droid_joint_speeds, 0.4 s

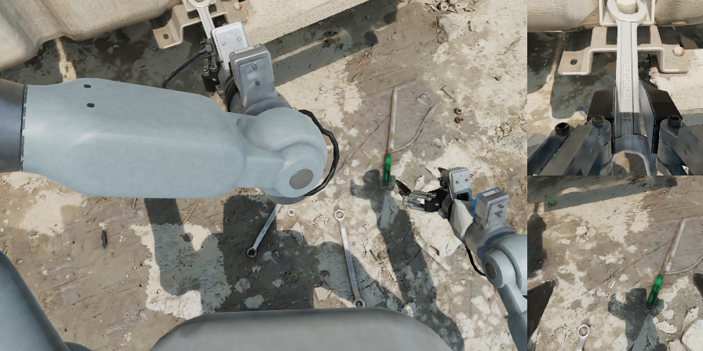R joints -106 43 55 125 49 -34 -5, 412 -336 351, 77 21 -61, 25 -97 -2, 101. L joints 109 75 -91 -118 -153 -31 -88, 536 74 649, 85 30 -43, 34 -94 0, 17. Camera 101 13 1185, 36 -1 -93, -4 -100 0

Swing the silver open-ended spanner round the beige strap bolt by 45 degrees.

[0.00, 0.00, 0.00, 0.00, 0.00, 0.00, 0.00, 0.00, -0.08, 0.25, 0.08, 0.20, -0.24, -0.12, 0.00, 1.00]
